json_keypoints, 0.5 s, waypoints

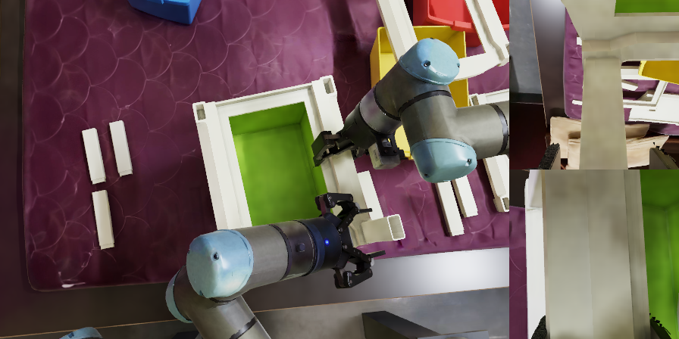R 472 -98 375, -22 35 -91, -4 93 36, 67. L 317 -115 522, 8 -79 -61, 99 11 0, 65. Camera 299 76 1229, 19 -2 -98, -10 -99 0
{"right": {"points": [498.8, -139.7, 483.9, 473.7, -138.4, 358.9, 470.5, -57.7, 390.4]}, "left": {"points": [306.9, -20.7, 595.7, 359.5, -110.5, 522.3, 274.5, -119.6, 522.3]}}

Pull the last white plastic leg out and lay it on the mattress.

{"right": {"points": [498.8, -139.7, 484.0, 473.3, -125.9, 363.7, 471.1, -70.0, 385.6]}, "left": {"points": [309.3, -43.5, 577.8, 360.1, -133.5, 504.4, 278.6, -142.3, 504.5]}}
